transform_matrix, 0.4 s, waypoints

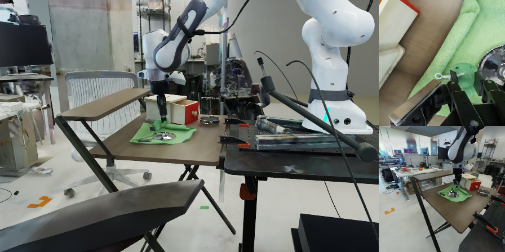R 606 -13 59, -5 -16 -99, -35 93 -13, 27. Camera 248 1110 355, 21 -94 -27, -98 -22 0
matrix: -0.936 -0.348 -0.049 0.606 -0.336 0.928 -0.161 -0.013 0.101 -0.134 -0.986 0.059; gripper: 0.027

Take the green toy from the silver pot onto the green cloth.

matrix: -0.947 -0.316 -0.057 0.611 -0.304 0.939 -0.158 -0.012 0.104 -0.133 -0.986 0.052; gripper: 0.000
